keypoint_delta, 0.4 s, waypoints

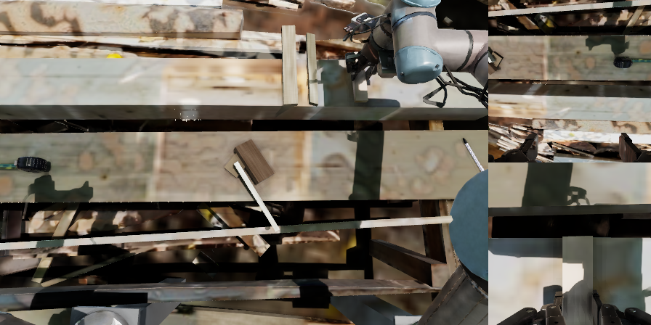R 317 787 435, -2 100 -1, -100 -2 1, 34. L -396 375 119, 2 88 48, -100 2 1, 88. Camera 1548, -1 97 23, 100 1 0

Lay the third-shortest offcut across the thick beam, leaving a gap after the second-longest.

R500513500466500499533501498
